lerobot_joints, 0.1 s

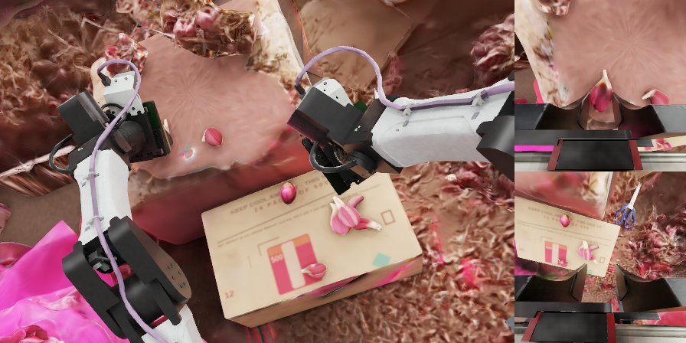R joints 26 103 57 -16 13 22, 347 -89 329, 50 0 -86, 2 -100 1, 58. L joints 0 153 130 -27 19 21, 630 192 313, 61 -32 -73, -46 -89 0, 44. Camera 2 3 1114, 49 6 -87, -46 -83 -31
{"right_j1.pos": 26.1, "right_j2.pos": 102.6, "right_j3.pos": 56.5, "right_j4.pos": -16.4, "right_j5.pos": 12.9, "right_j6.pos": 21.6, "right_grip.pos": 66, "left_j1.pos": 0.0, "left_j2.pos": 152.7, "left_j3.pos": 129.7, "left_j4.pos": -27.5, "left_j5.pos": 18.8, "left_j6.pos": 21.2, "left_grip.pos": 50}

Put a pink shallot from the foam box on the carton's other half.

{"right_j1.pos": 26.1, "right_j2.pos": 102.6, "right_j3.pos": 56.5, "right_j4.pos": -16.4, "right_j5.pos": 12.9, "right_j6.pos": 21.6, "right_grip.pos": 68, "left_j1.pos": 0.1, "left_j2.pos": 152.1, "left_j3.pos": 130.3, "left_j4.pos": -28.1, "left_j5.pos": 18.8, "left_j6.pos": 21.2, "left_grip.pos": 43}
